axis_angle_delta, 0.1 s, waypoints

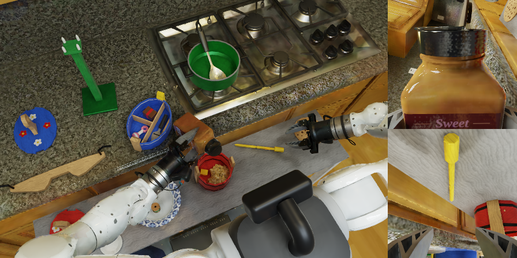R 271 -316 12, 41 65 -64, -84 54 0, 39. L 378 -4 96, 37 -93 -3, -27 -8 -96, 70. Camera 1 194 977, 42 -20 -89, -43 -90 0

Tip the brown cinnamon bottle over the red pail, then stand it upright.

right position: 0.0 0.1 0.0; rotation: 0.10 0.51 -0.85 0.7; gripper: 4.0
left position: -1.3 -0.3 -1.1; rotation: 0.30 -0.95 0.00 28.1; gripper: 6.0
